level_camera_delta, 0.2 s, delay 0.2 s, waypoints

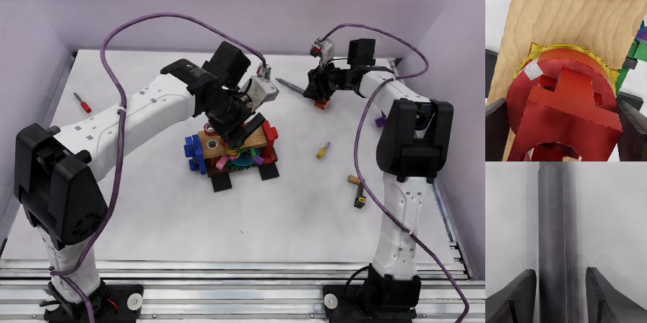R 234 672 608, -61 59 53, 64 -3 77, 30. L -4 573 372, 40 87 28, 56 1 -83, 62. Camera 704, 3 89 46, 100 -3 0

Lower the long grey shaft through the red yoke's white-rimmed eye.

R497503500500499501499 L502500499500501500459
